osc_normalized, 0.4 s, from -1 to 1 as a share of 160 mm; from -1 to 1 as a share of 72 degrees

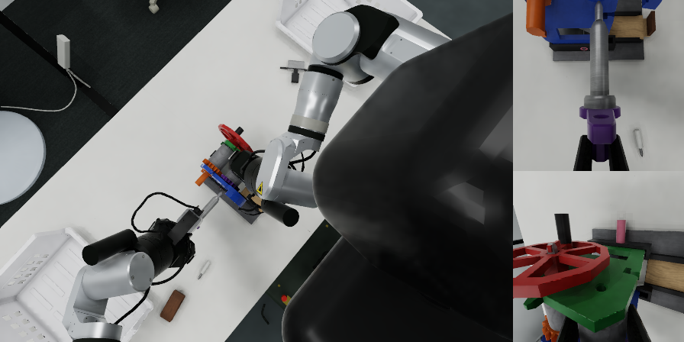R 301 -4 160, 50 2 -86, -86 -2 -50, 44. L 302 218 160, 0 -40 -92, -100 0 0, 16. Camera 170 86 932, 13 -14 -98, -75 -66 0

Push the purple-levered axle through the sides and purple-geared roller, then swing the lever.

[0.014, -0.001, -0.042, 0.000, 0.000, 0.000, 1.00, 0.000, 0.000, 0.000, 0.000, 0.000, 0.000, 1.00]
